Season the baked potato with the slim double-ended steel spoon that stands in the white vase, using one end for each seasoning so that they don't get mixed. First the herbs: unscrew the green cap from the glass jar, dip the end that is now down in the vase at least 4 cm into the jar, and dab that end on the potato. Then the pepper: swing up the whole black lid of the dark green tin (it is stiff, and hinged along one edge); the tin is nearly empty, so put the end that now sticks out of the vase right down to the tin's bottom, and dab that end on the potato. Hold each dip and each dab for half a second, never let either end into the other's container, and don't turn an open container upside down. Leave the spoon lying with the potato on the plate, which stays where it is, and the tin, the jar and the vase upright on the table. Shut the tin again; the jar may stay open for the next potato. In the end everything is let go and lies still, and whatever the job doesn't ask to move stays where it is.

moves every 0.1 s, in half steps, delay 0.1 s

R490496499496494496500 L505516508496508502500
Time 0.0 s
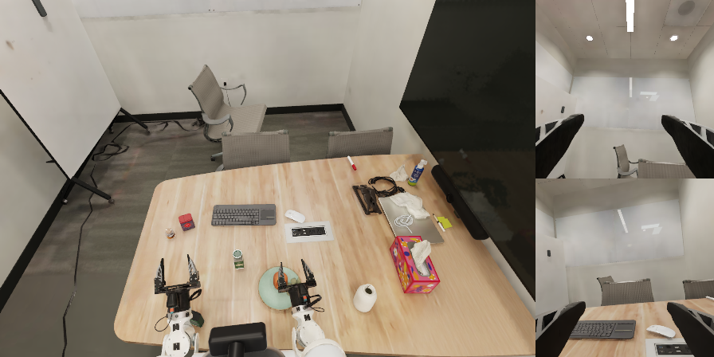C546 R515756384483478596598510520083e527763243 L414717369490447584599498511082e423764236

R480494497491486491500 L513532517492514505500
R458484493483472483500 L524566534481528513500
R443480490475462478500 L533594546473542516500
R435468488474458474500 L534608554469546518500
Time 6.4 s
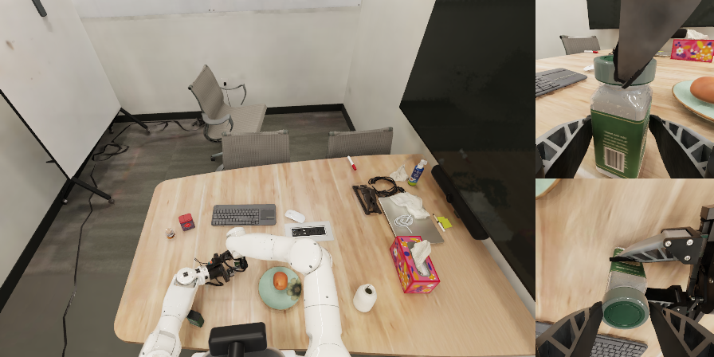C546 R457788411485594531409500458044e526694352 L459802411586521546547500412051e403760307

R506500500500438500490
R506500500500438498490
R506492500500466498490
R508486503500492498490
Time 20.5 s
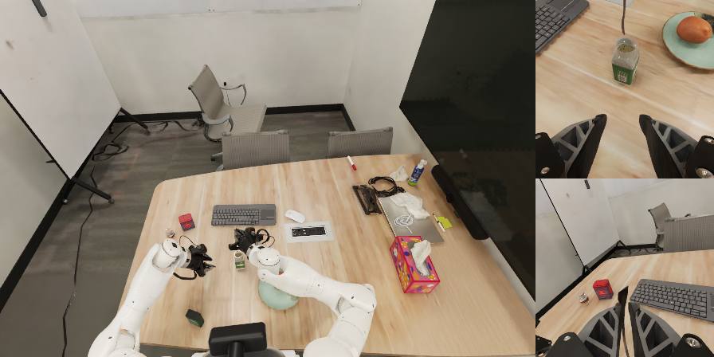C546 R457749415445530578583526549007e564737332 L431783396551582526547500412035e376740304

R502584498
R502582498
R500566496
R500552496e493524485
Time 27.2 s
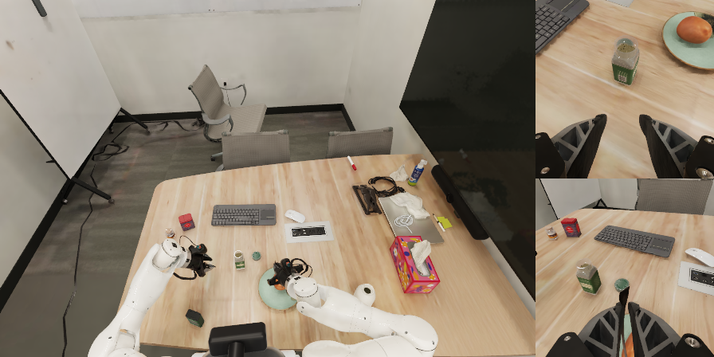C546 R498768385462558572590503544006e591724305 L431783396551582526547500412035e376740304

R474514500469502454494
R478522501467504454494
R478524501467504454494
R482528501467504452494
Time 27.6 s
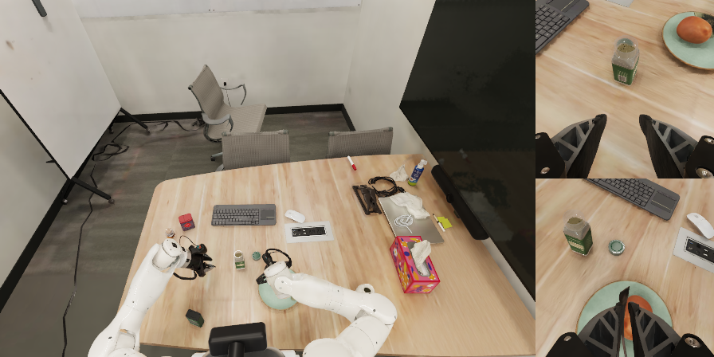C546 R493774382489584552588484544006e573731327 L431783396551582526547500412035e376740304

R495526508470506446494e394318621
R501532512468506444494e366348591
R501536516470506446494
R499558510471506452494
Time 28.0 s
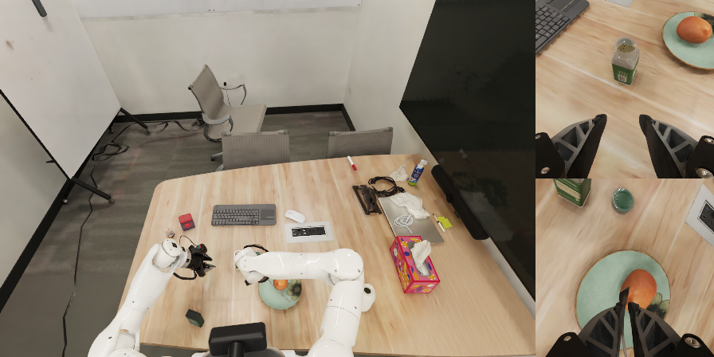C546 R491783380523593527580466550006e550705349 L431783396551582526547500412035e376740304

R498576506473506454494e345492516
R500586504484506473494e391518505
R501586510499504490494
R506568500
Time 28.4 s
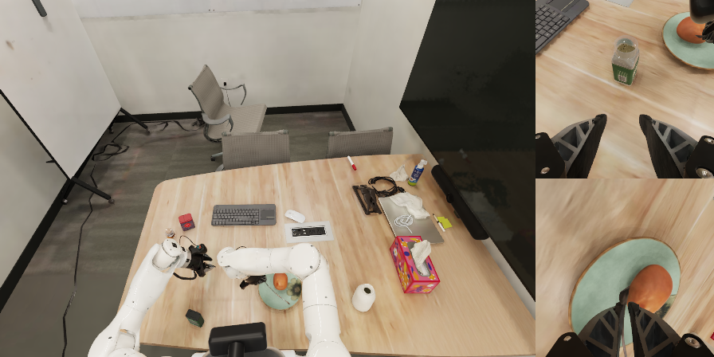C546 R490798381546588513571455554006e524703352 L431783396551582526547500412035e376740304

R499546492
R498526498e474490498
R498522498e472480498
R502508506
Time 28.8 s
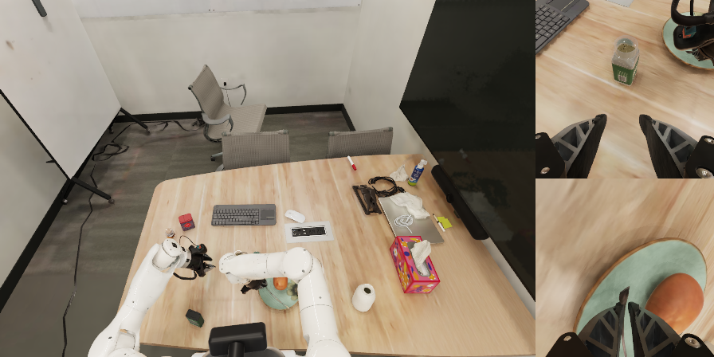C546 R490807380547588511571455554006e520707352 L431783396551582526547500412035e376740304

R502508504
R498506500500502502514
R498504498500502502513e492494499
R496502498500500502509e492492499
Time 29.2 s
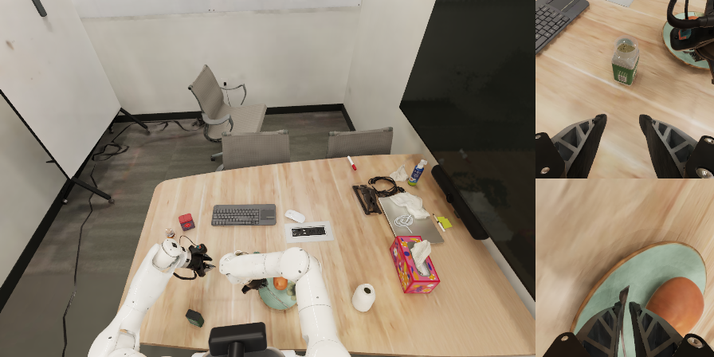C546 R490808381547587512571455554013e519706352 L431783396551582526547500412035e376740304

hold
hold
hold
hold
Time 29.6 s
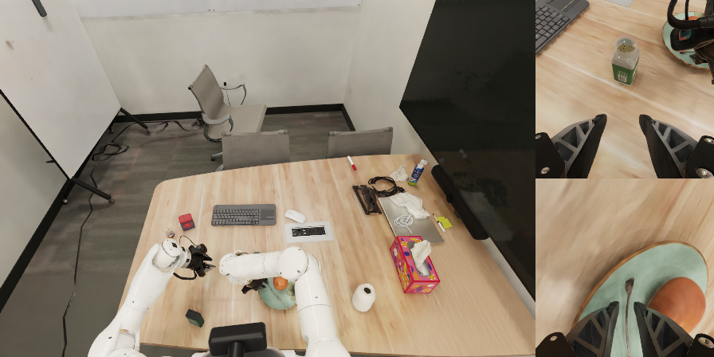C546 R490808381547588512571455554018e518705352 L431783396551582526547500412035e375739304

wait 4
R494486500 L493498483500502502500
R486474497 L486496465498504504500
R476438492502496504507 L475494428493510510490
R469410486505494510507 L465490401491516511490
R453432477514484531509e550424499 L458488387491518513486
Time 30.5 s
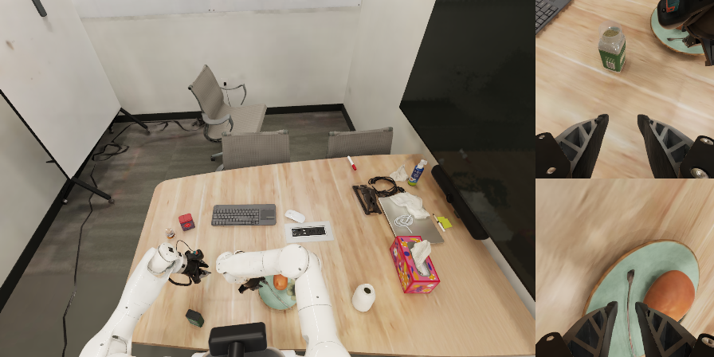C546 R486800379544589513572456554022e519700352 L426782386548585521542499409029e370736298

R442472462519474547506e576452499 L458488383491518515491
R444490446519468549508 L460488379491518515488
R440494442519470551505 L460488381491520513492e459406425
R440496442517470551507 L460492381489520513492e469388428
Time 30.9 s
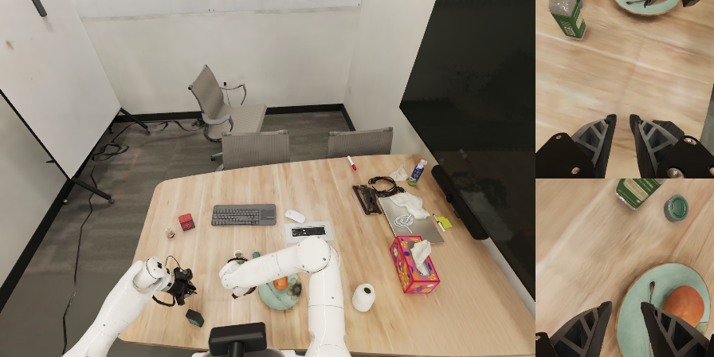C546 R474793373510594532573471562033e533691351 L417779361541591510531496405013e361723283

R442498440517470549505 L456496383489518515495
R446500438517470549508 L474526412491512511492
R448504438517470549505e559554490 L492556445495508508500
R450504440517472547507e551562489 L504554470496504502500
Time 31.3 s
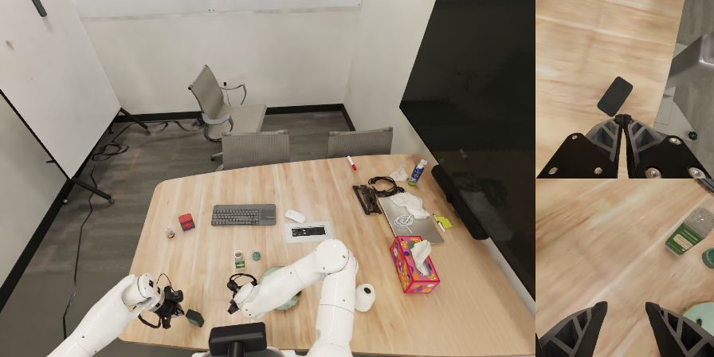C546 R459791363465583544565487575042e545695350 L410782342533594501522493403000e357703271

R450508436515472547505 L503536488
R450508438515472547508 L502518500
R452510441515472547506 L500506500
R450512444515474547508
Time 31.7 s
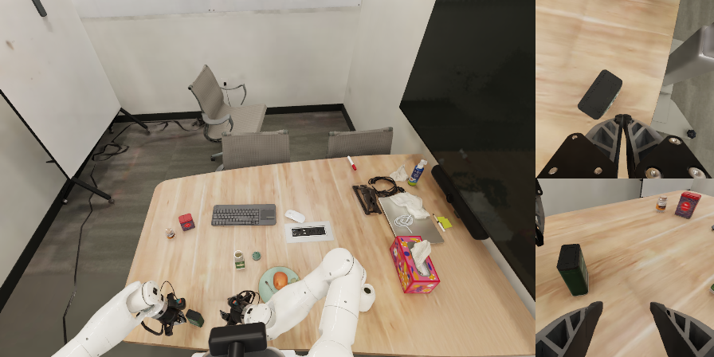C546 R446788352428555543550497587051e551708348 L410788339532595499520492402000e357704272

R449514448517474547505
R449538460514478537505e477592486
R448560474510484527500e465598482
R462552491505494512500
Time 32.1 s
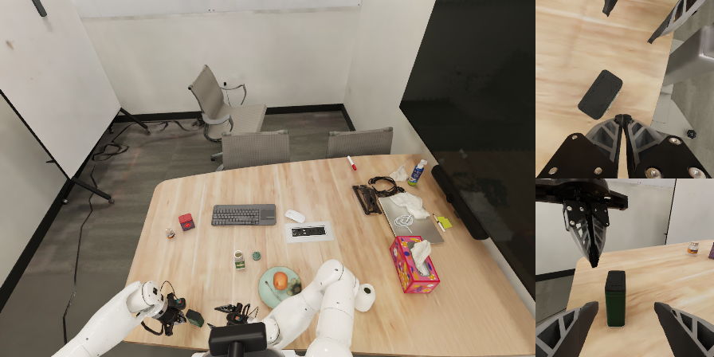C546 R434791343408524532533499594058e548722347 L410788339532595499520492402000e357704272

R480542503
R492520505
R498510502
R500502498
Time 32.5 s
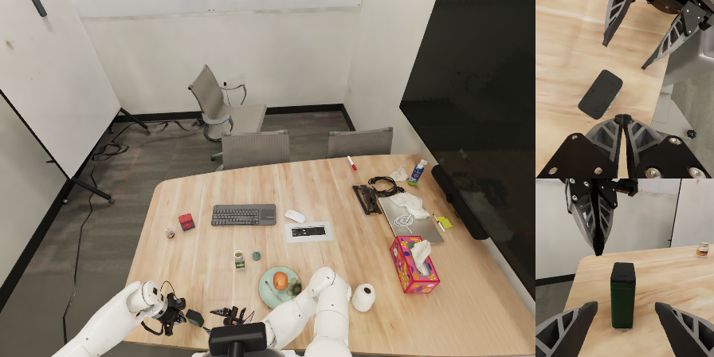C546 R430797343407521531532499595059e544730345 L410788339532595499520492402000e357704272

R502502498
hold
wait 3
R483510507 L502510502500502500500
R465518512 L502520504
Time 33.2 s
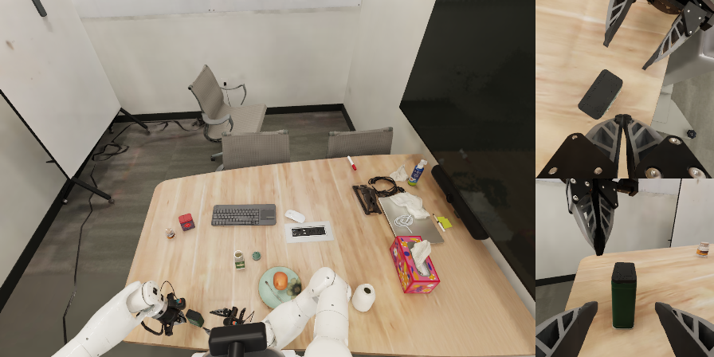C546 R430798343407521531532499595059e543731345 L410788340532595499520492402000e357705272

R451518511 L504526506500504500500
R451520511 L503526508
R457518511500502500500 L504524506
R461516509 L502520504500502500500
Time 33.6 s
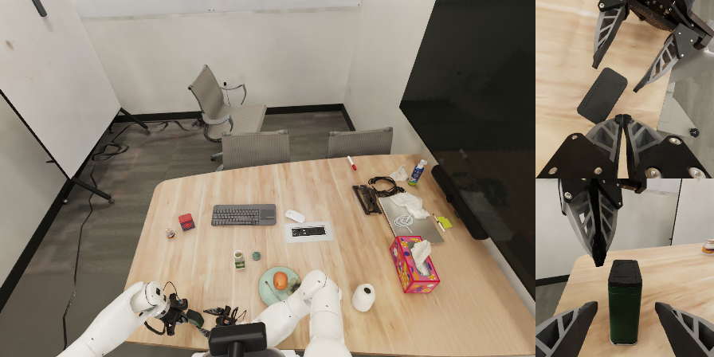C546 R421802345407521532532499595059e536735344 L410793341532595498518492402000e357709273

R474512506e487520491 L502514504
R484506503e495516492 L504508502
R494502502500500500463 L502504500
R498500502500500500463
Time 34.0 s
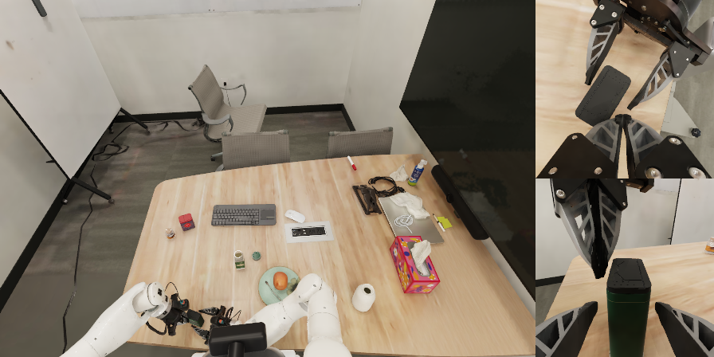C546 R417804346408521532533499594053e533738343 L411796341532595498518492402000e358712274

R498500500500500500476
R498500500500500500491
R498500500500500500491
R498500500500500500491
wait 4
L503500510
L507500520
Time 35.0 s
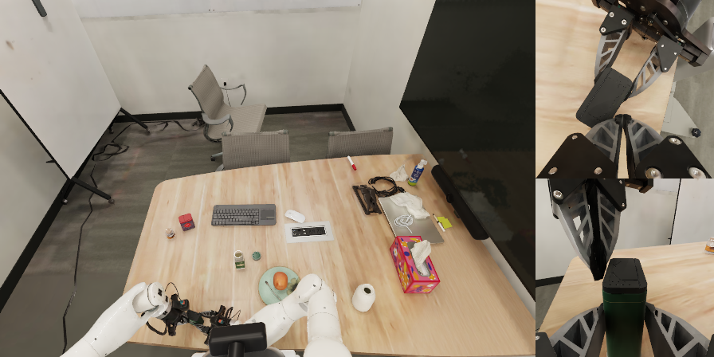C546 R416804347408521532533500594032e533738343 L411796342532595498517492402000e358713274

L508498525
L506496522
R500500494 L505488518
R499500490 L505482516
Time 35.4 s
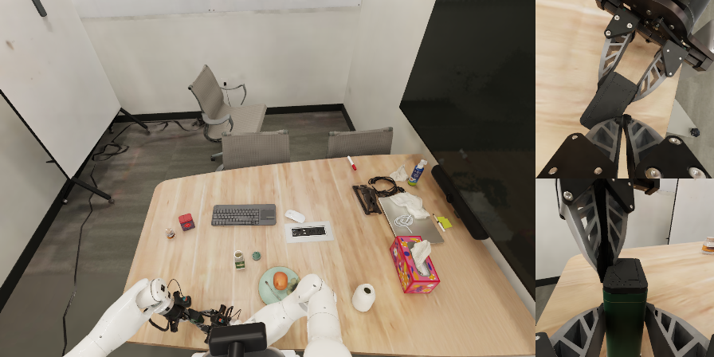C546 R417804348408521534534499594032e533738343 L412796344531595496517491402000e359717277

R499500490 L505478516
R499500490 L505476516
R499500488 L505478516
R499500488 L503480516
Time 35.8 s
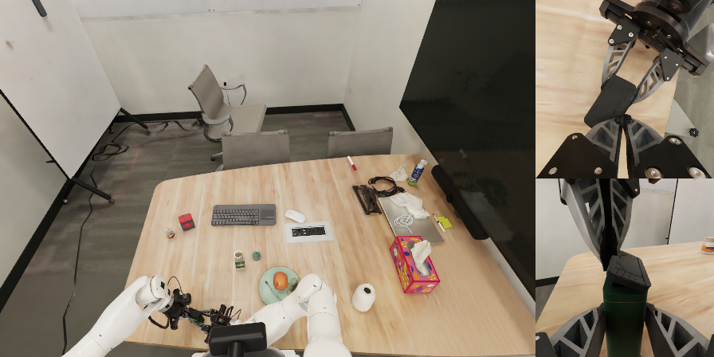C546 R417804348408521534535499594032e533738343 L412793345532595496517490402000e359718277

R499500488 L503484512
R499500490 L501486510
R499500492 L503492512
R498500494 L503494516
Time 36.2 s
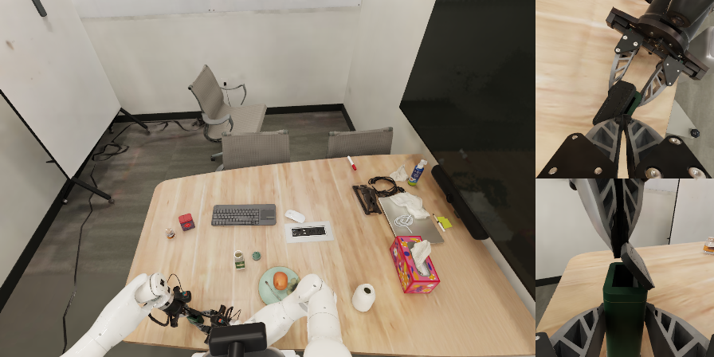C546 R416804347408521533534499594032e533738343 L413790347532595497517491402000e359718278

L505498520
L505500520
L503498514
L500498506
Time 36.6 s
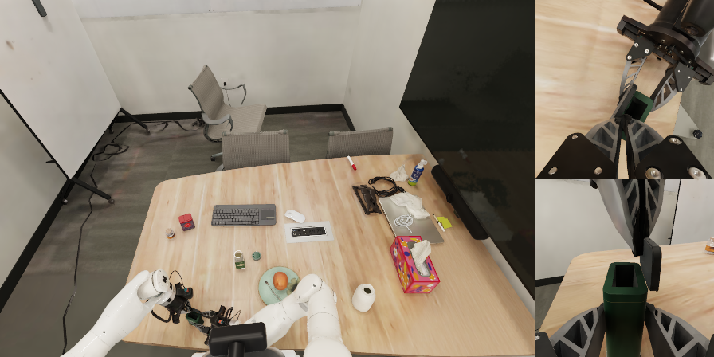C546 R416804346408521532533500594032e533738343 L414790350532595498517492402000e360721280

hold
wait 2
L496492496
L495486488
L509454485500504496514
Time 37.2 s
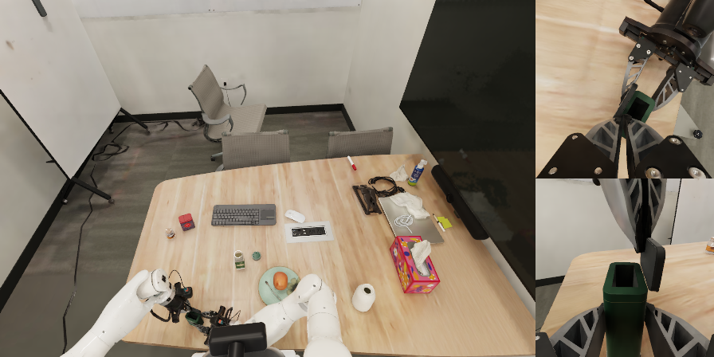C546 R416804346408521532533500594032e533738343 L414789350532595498518492402000e359720280

L527424488501506492506
L569448511505510480508
L608490527508514470500
L624508530506516468512
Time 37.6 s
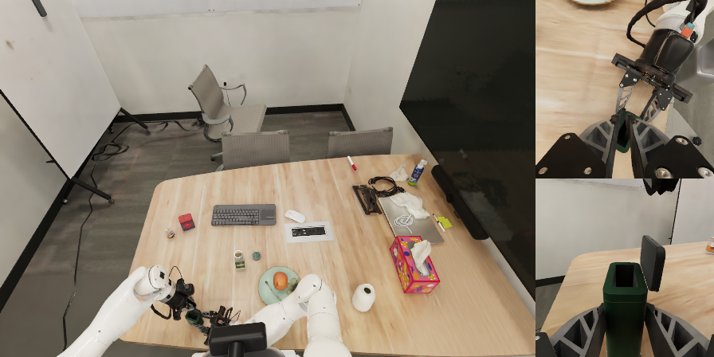C546 R416804346408521532533500594032e533738343 L423779350541591498511493401008e360720282

L620508532506516470509e532562556
L620510530505520480511e541554571
L618510528505522490507
L621510524504528500508
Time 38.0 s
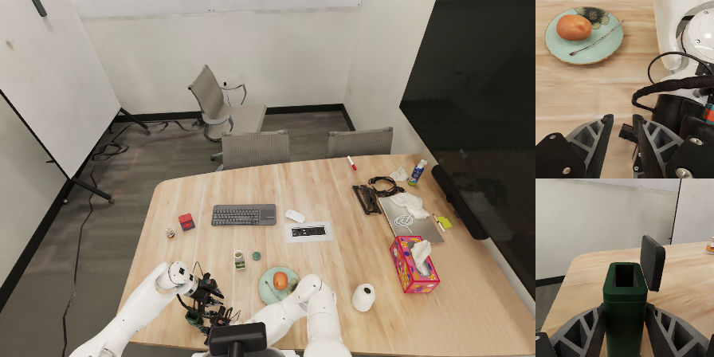C546 R416804346408521532533500594032e533738343 L449781356556583495497497400022e369734295

L619514524503534510505
L617514522502538524500
L611514522504540534500e609454642
L601514519505542540500e623428635
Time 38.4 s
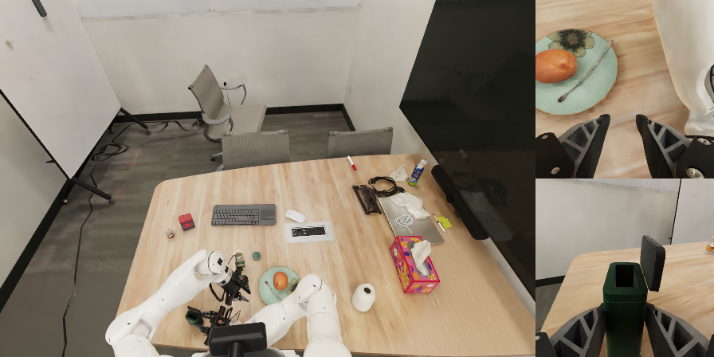C546 R416804346408521532533500594032e533738343 L474785360543589484472497404028e388738319

L589516520507540545500
L587516518505540544500
L587516520505540544500
L565534520506530536500
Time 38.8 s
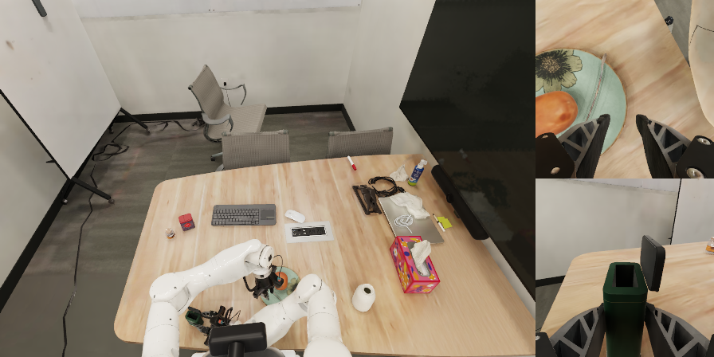C546 R416804346408521532533500594032e533738343 L495788363509597479445487417028e417724340

L547552519506520528500
L519550511501508516500
L504536504e530490498
L494520506e504486502
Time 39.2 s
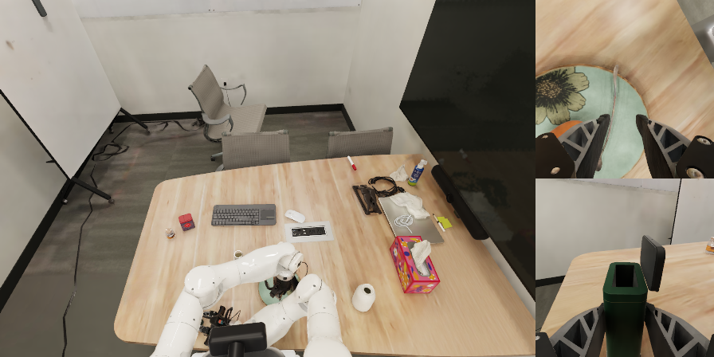C546 R416804346408521532533500594032e533738343 L504796365490598482437480425028e441718342

L496502504
L500500500
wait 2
L504516496498504496500
L506530494494506494500
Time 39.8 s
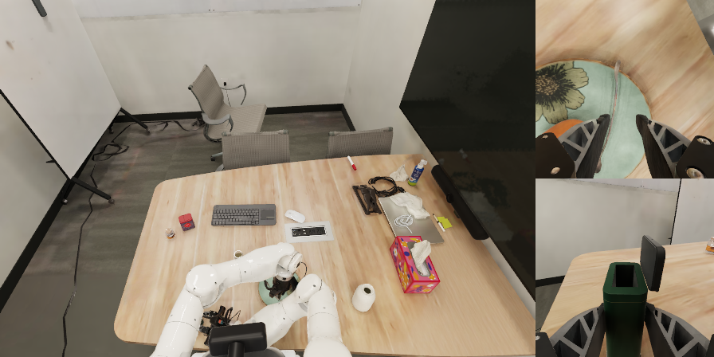C546 R416804346408521532533500594032e533738343 L504798365490598482437480425028e441717342

L507540492492506493494
L509542493492506493494e512508495
L509538493492506493493e512502497
L502530500496504496500
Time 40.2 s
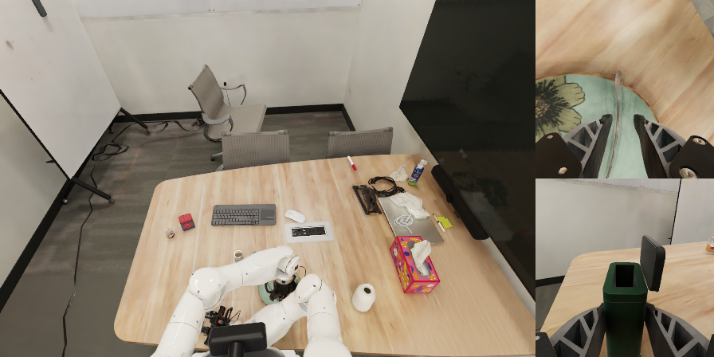C546 R416804346408521532533500594032e533738343 L506806364495597477432480430023e443720341

L502520498
L502512496498502498500
L502504498498502498480
L500502498498500500480
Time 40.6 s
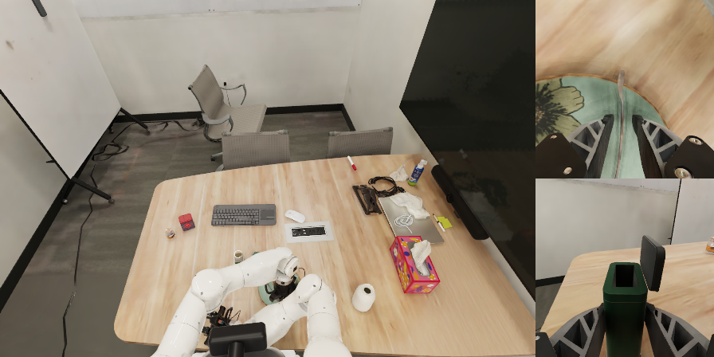C546 R416804346408521532533500594032e533738343 L506810364496597476430480431014e444721341

L500502500500500500492
hold
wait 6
L500486498
L500472498
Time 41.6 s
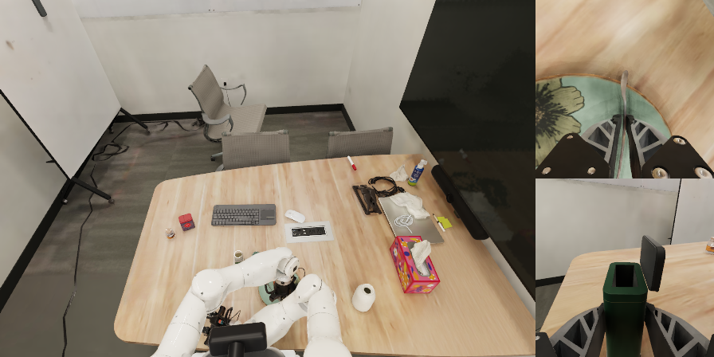C546 R416804346408521532533500594032e533738343 L506810363496597476430480431004e443721341

L500438502500496496497
L500414504500494494497
L493410508501480478497e415444518
L490418505504466464497e371460511
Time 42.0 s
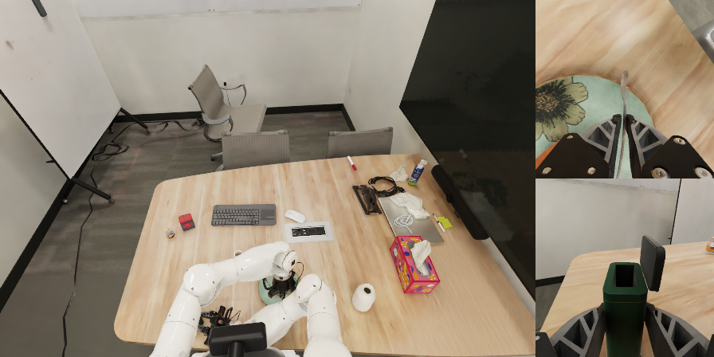C546 R416804346408521532533500594032e533738343 L506797364502597475433483428004e436716343

L475436510507460460497
L486446497503462456497
L484458497503460454497
L486460499503460454497
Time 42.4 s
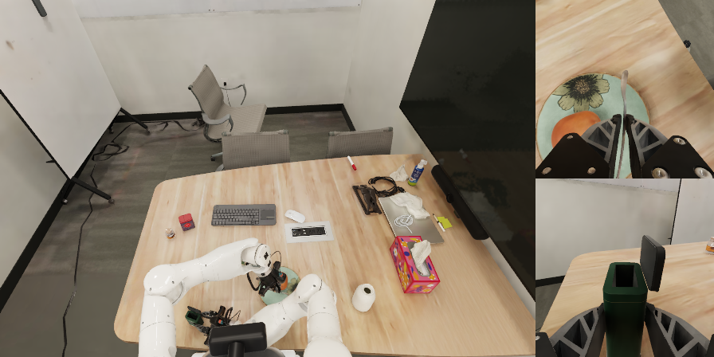C546 R416804346408521532533500594032e533738343 L502785366537592485456503410004e408716340

L482462497503460456497
L482460501505458456497
L476460498505460456497
L472460496505460456497
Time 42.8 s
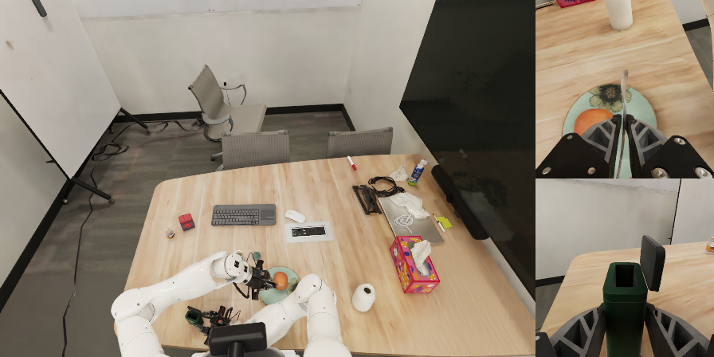C546 R416804346408521532533500594032e533738343 L497777368567574505489516402004e386727325

L466458498509460455497
L462458495511462455497
L452460495511462455497
L446462492511462457497e453504391
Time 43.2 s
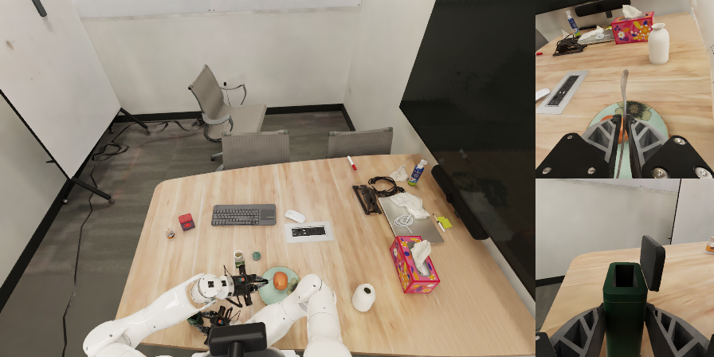C546 R416804346408521532533500594032e533738343 L489769369582547533525521406004e372734303

L436462492515462457497e461490397
L433460489517462457497
L423464489519462459497
L417464488521462459497
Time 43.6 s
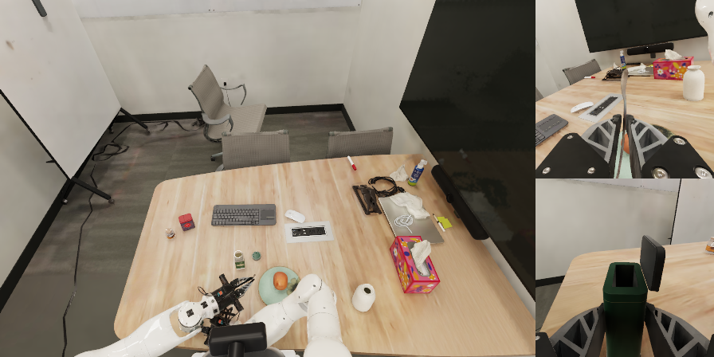C546 R416804346408521532533500594032e533738343 L475760368579515560557518420004e364731284

L407466486521462459497
L401466483523462461497
L393470481525460464497
L389474480524460466497
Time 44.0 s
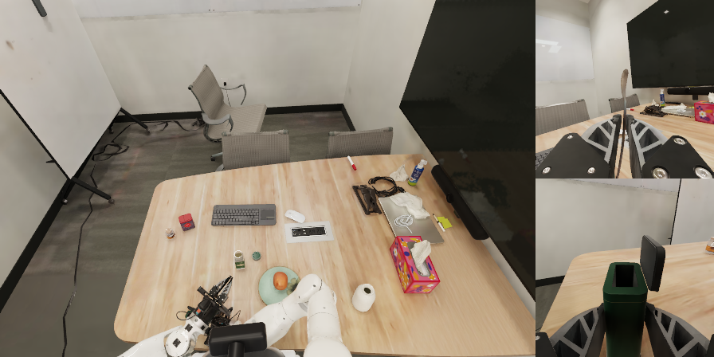C546 R416804346408521532533500594032e533738343 L455751365557480580582509443004e361727274

L383478474520458467497
L380478470518456467497
L387492454503454478497e501494460
L394508443489454487497e495472460
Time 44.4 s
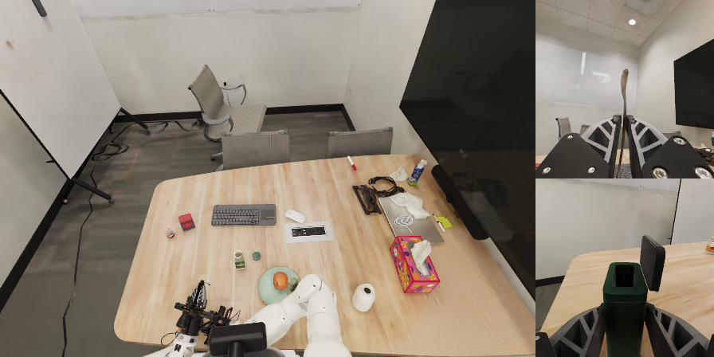C546 R416804346408521532533500594032e533738343 L430745359522458588596494473004e361726269

L426530433470462502497
L457552431455472515497
L483560459469486510497
L497564488486494503497
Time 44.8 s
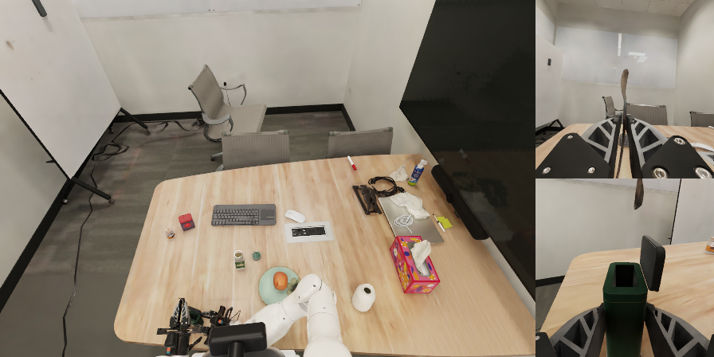C546 R416804346408521532533500594032e533738343 L416753346500478598600495499004e359718264

L498550502496496504497
L498532506
L500514506e507512482
L498504502e503504486
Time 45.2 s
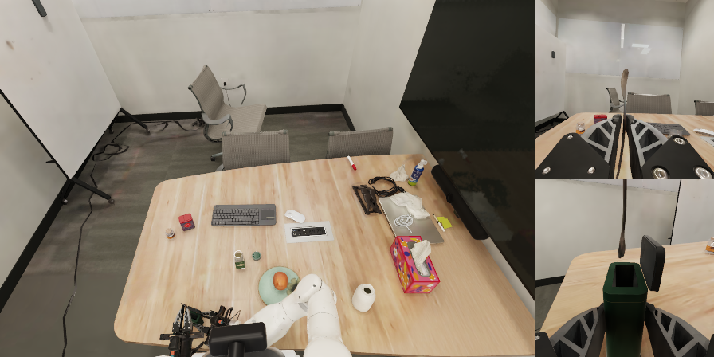C546 R416804346408521532533500594032e533738343 L416762345498482598600497502004e361723262

hold
hold
hold
hold
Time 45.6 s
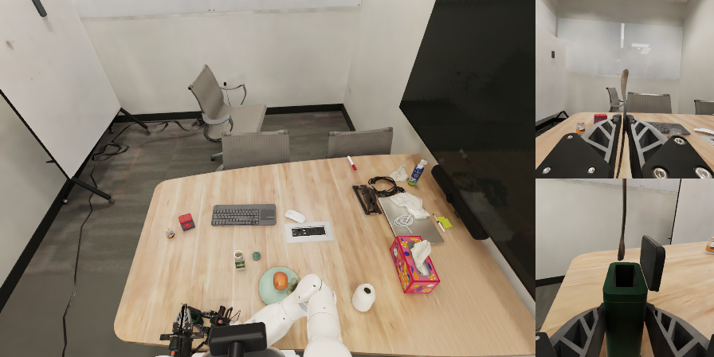C546 R416804346408521532533500594032e533738343 L416762345498483598600497502004e361724260

L494500502503500490497
L490500499503500482497
L492514497503500486497
L494528498503500492497
L498544500e522536467
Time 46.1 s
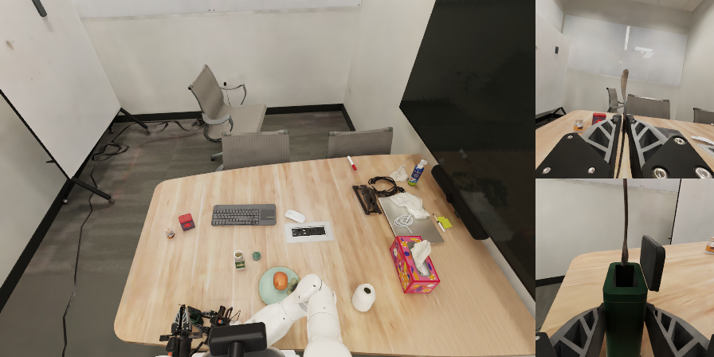C546 R416804346408521532533500594032e533738343 L414764345496481598599487501004e362726259

L500552500e527542462
L496560498
L498562500
L498546500
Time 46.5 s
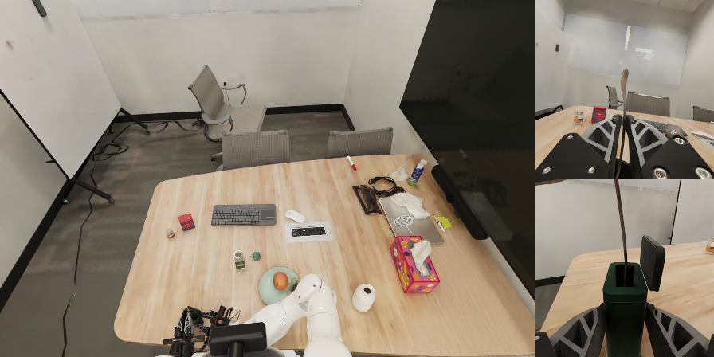C546 R416804346408521532533500594032e533738343 L415774345496480598599486501004e367733254

L498530500
L500512500e511510487
Le507504488
hold
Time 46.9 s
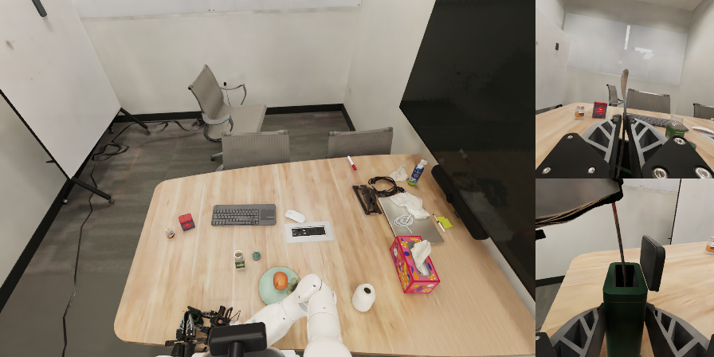C546 R416804346408521532533500594032e533738343 L414779345496480598599487501004e370737252

hold
L500506500
L500512500
L500514502
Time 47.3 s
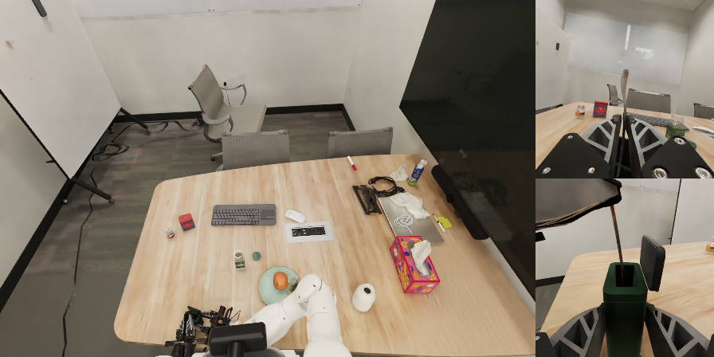C546 R416804346408521532533500594032e533738343 L414780345496480598599486501004e370738251

L502512500
L502510500
L502510500
L500500500
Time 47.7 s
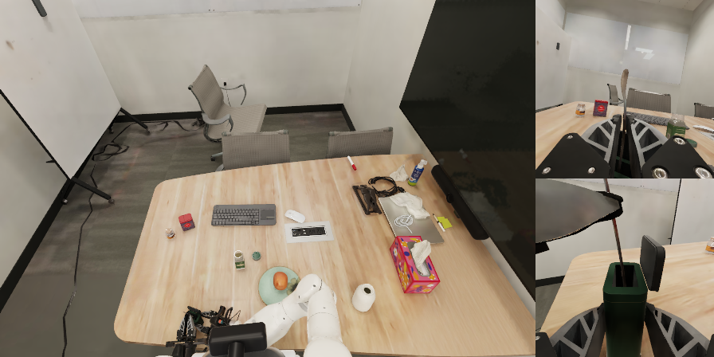C546 R416804346408521532533500594032e533738343 L414782345496480598599486501004e371739251

L500500500
hold
hold
hold
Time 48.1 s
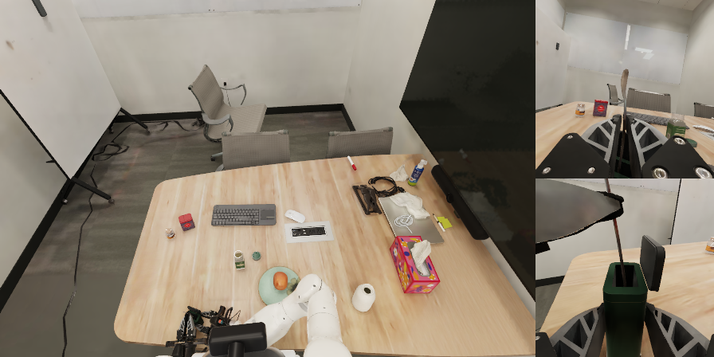C546 R416804346408521532533500594032e533738343 L414782345496480598599486501004e371738251

L502502500
L500504500
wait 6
L500490500
L500476500
L500442500
L502416500
L504400500e470438506
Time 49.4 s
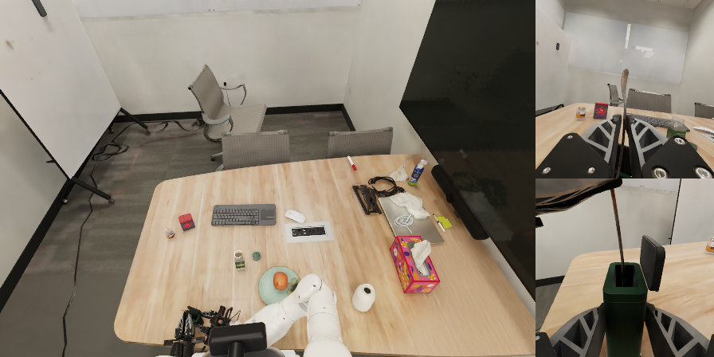C546 R416804346408521532533500594032e533738343 L414775345496481598599487502004e368733253

L504392498e469430512
L530402508502514498497
L557412520502526498497
L586452536502540500497
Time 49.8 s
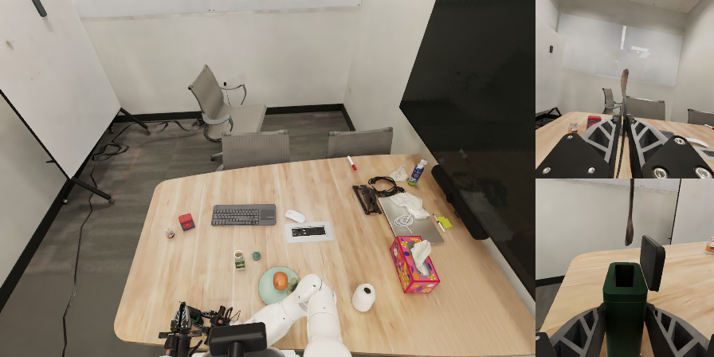C546 R416804346408521532533500594032e533738343 L417756346502481598599487496004e361721257

L611484548500552502497
L613500554500554504497
L613500554502554504497
L611500554502554504497
